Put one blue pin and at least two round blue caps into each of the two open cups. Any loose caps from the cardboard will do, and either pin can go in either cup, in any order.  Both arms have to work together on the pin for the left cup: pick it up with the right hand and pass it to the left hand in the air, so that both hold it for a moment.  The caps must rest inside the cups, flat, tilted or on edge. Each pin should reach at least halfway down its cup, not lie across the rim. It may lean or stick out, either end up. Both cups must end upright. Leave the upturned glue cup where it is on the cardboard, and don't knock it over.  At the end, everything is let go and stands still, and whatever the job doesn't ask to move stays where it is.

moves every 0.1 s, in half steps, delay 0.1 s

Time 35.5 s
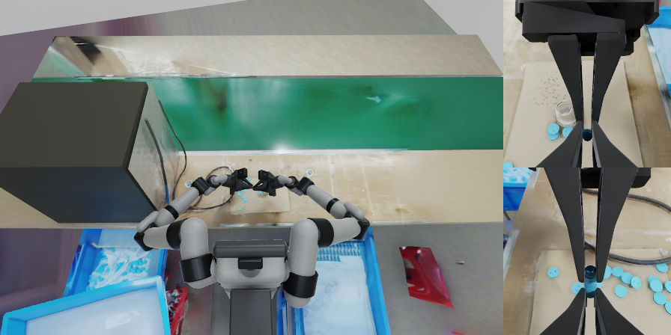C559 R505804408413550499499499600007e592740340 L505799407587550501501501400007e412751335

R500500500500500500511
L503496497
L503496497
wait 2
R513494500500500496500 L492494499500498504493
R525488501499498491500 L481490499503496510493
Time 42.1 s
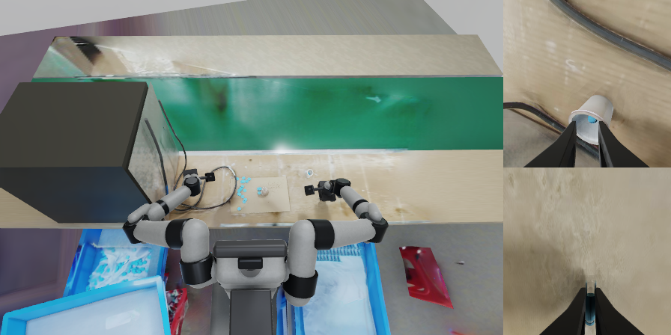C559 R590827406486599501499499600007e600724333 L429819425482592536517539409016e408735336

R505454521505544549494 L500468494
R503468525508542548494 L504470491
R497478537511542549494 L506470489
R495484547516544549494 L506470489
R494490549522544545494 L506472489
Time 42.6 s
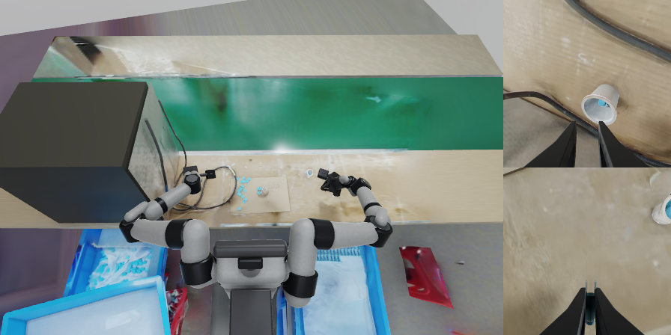C559 R589816416449583522539499592007e602726330 L431811424482591536517539409016e407731336

R487494551524542543494 L508472490
R484496549525540541494 L506474489
R488494549528538538494 L506474489
R490496539522528527494 L506478489
R492498531514520518494 L506484489
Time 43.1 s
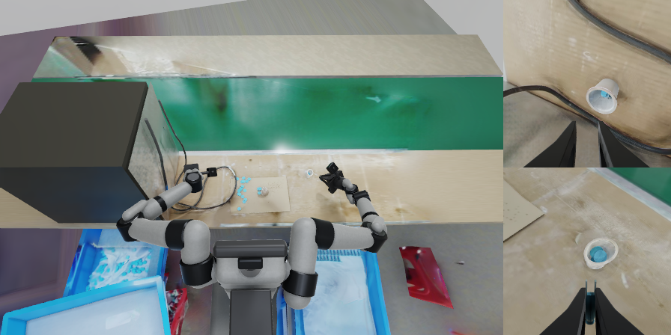C559 R588813429439553559569499572007e602736329 L433805423482591536517539410016e406728336

R493494523509510510494 L502490490
R496490516505504504494 L499494491
R499492508 L499496491
R502494505 L499498491
R502494505 L498498493
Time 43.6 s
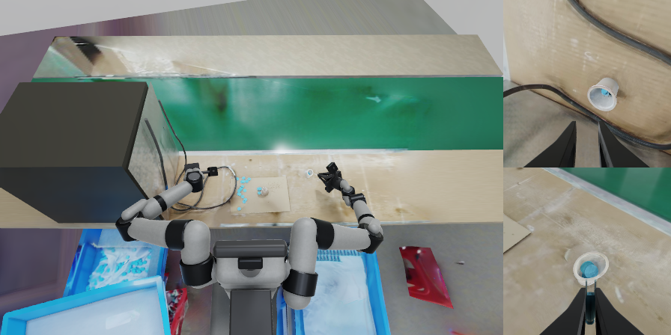C559 R587814432440546565574501567007e601740329 L434803423482591537517539410016e406727336

R500492504 L497498492
R499492504 L497500492
R499494504 L498500495
R499496502 L499500497
hold
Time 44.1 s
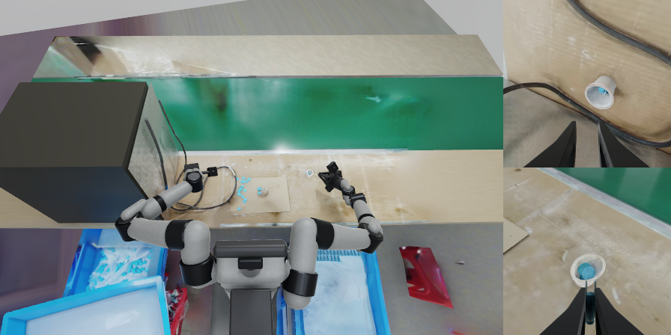C559 R587813433441546566574500567007e600740329 L434803422482592535517538409016e406726336

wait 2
R497500503
R493500506
R486502514
R480504520
R476506525
R472506530
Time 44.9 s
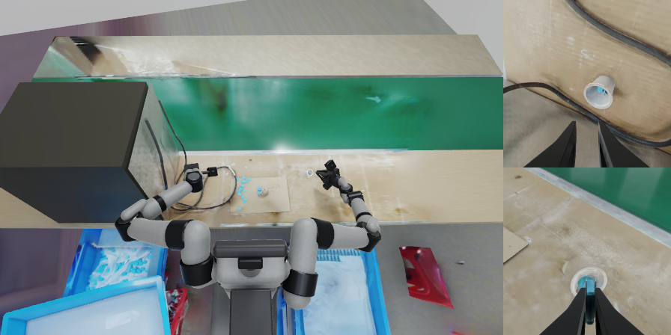C559 R584812436440545566574500567007e599741331 L434803422482592535518538409016e406726335

R471508532
R472508530
R480522518
R492534510
R498536499
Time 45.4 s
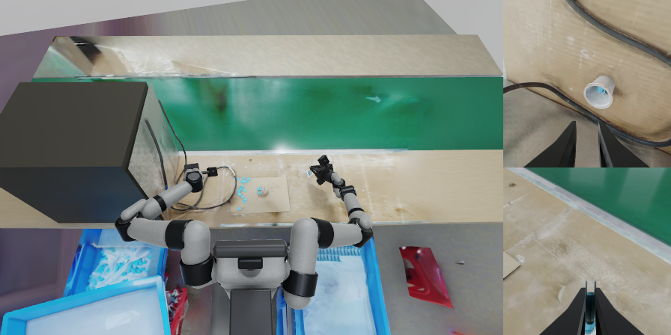C559 R578814443440545567575500567007e595745336 L434803422482592535518538409016e406726335

R497532492
R497524492
R500518494
R500510496501498498514
R497508497501498498511
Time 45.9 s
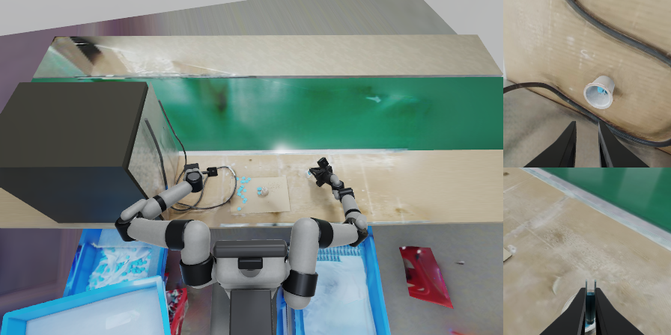C559 R578819443441545567575500566008e592748337 L434803422482592535518538409016e406726335

R497508497498498499508
R500508496
R500506496
R500506496
R500494496
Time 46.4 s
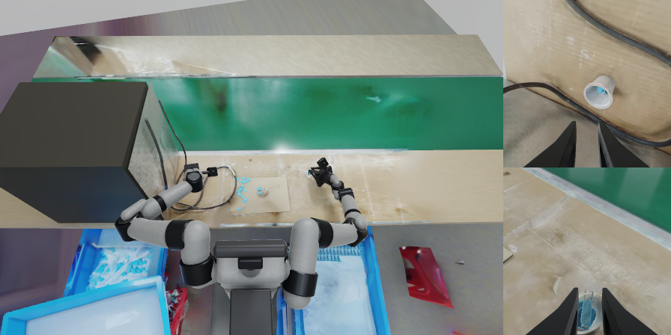C559 R578819443440545567574500567017e593748337 L434803422482592535518538409016e406726335

R501484496
R515460484
R531446469
R551444451
R564452439
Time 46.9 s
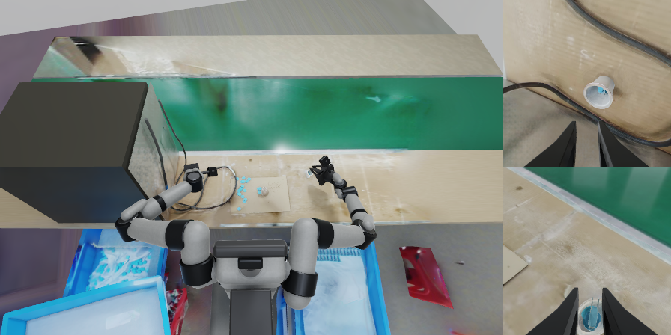C559 R579809440439543566573500568017e598742333 L434803422482592535518538409016e406726335

R559470439
R548482447
R526492460
R512498473
R504504482
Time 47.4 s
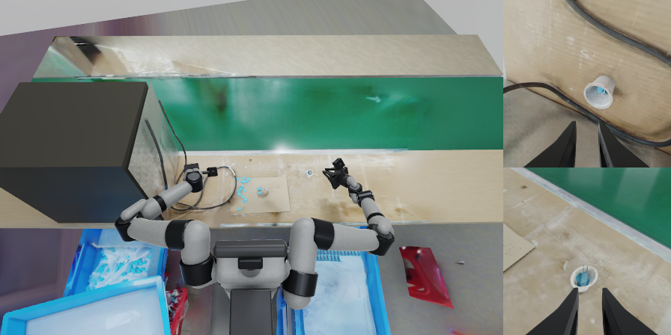C559 R591800430441545567574499567017e605730325 L434803422482592535518538409016e406726335

R499508487
R493510489
R495510490
R497508490
R498504493
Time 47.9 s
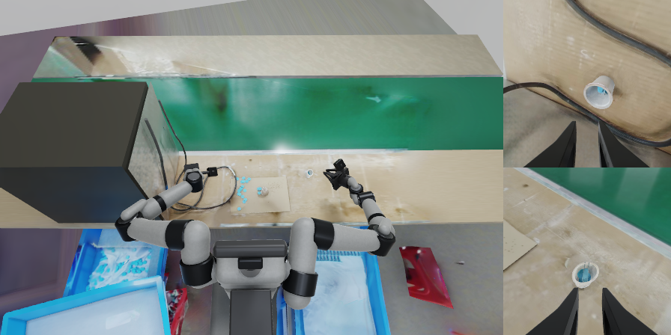C559 R591801429441545567574499567017e605729324 L434803422482592535518538409016e406726335

R500502496
hold
hold
hold
hold
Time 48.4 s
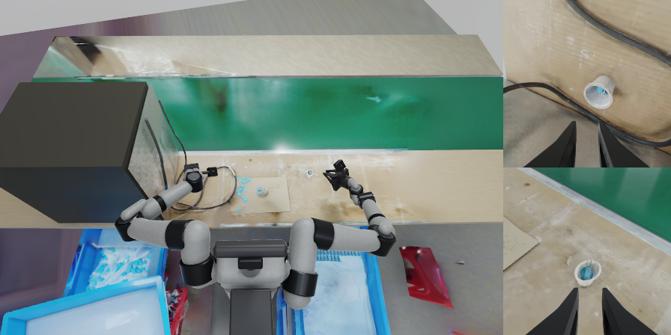C559 R591801428440545566574500567017e605729324 L434803422482592535518538409016e406726335

hold
hold
hold
hold
hold
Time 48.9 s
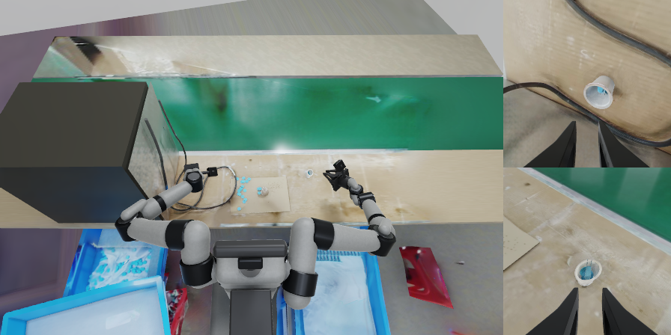C559 R591801428440545566574500567017e605729324 L434803422482592535518538409016e406726335

hold
hold
hold
hold
hold
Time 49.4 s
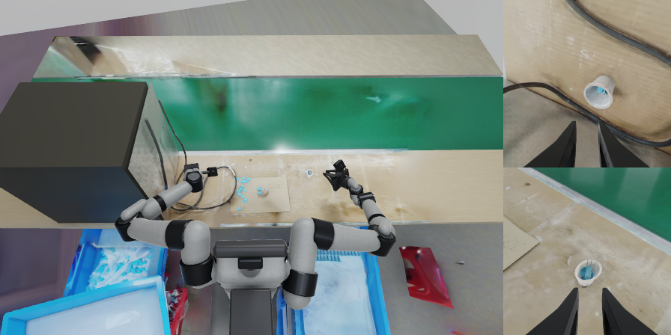C559 R591801428440545566574500567017e605729324 L434803422482592535518538409016e406726335

done
